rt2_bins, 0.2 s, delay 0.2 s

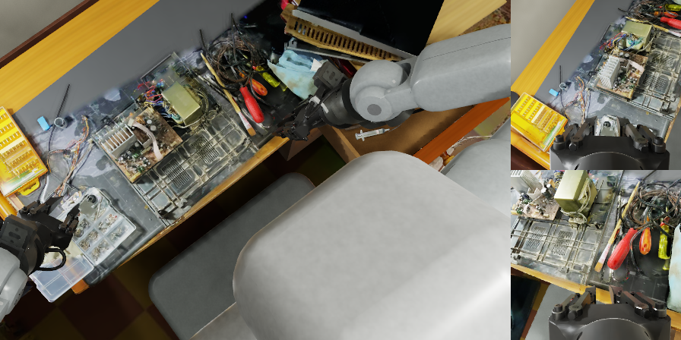R 307 -202 57, 31 42 -86, 37 -88 -29, 22. L 399 197 202, 34 -39 -86, -87 -47 -13, 31. Camera 97 18 1266, 14 -11 -98, -61 -80 0

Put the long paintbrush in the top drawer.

0 151 134 123 116 133 104 193 128 128 128 128 128 128 165
